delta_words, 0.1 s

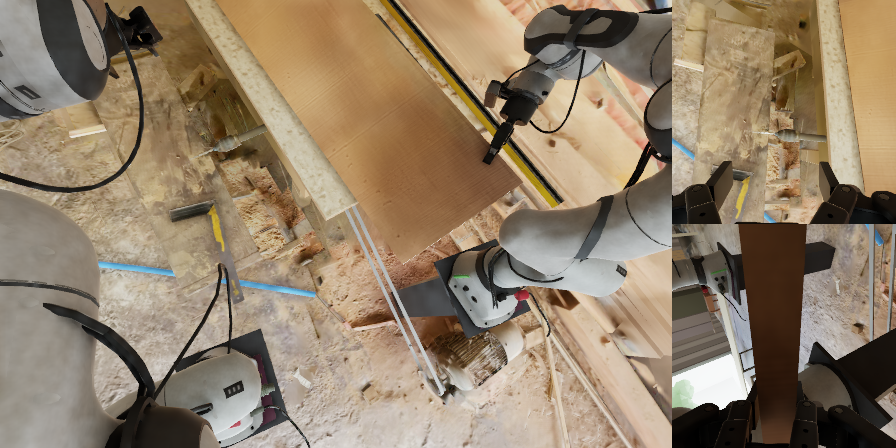R 513 754 417, -39 50 -77, 49 82 28, 29. L -280 523 433, -1 92 40, 84 -21 50, 74. Camera 969, 13 95 28, 99 -14 0

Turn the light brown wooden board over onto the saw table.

R left 3 up 22 away 6 tipnear 2 ccw 2 close 29 L left 30 down 8 near 13 tipaway 2 ccw 1 tipleft 2 open 1
